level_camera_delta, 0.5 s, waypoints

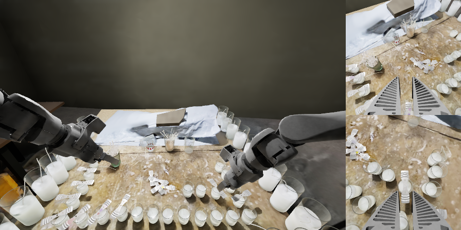R 224 572 367, -11 96 27, 89 -2 45, 32. L -240 442 397, 24 87 44, 87 0 -49, 32. Base. Camera 678, 1 50 87, 100 -1 0

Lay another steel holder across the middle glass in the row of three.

R427502584511465506501 L500500500500500500501 B500500500
